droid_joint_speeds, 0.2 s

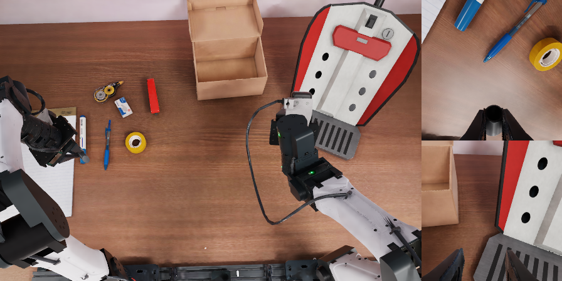R joints 23 78 33 12 29 11, 370 -176 149, 87 -14 -48, -11 -99 9, 33. L joints 25 104 83 -78 16 -16, 290 334 127, -2 -32 -95, 68 -70 23, 13. Camera 18 25 913, 35 -1 -94, -3 -100 0

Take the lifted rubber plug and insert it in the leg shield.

[0.51, 0.11, 0.02, 0.06, 0.32, 0.13, 0.63, -0.31, 0.00, 0.05, 0.04, 0.06, -0.02, 1.00]
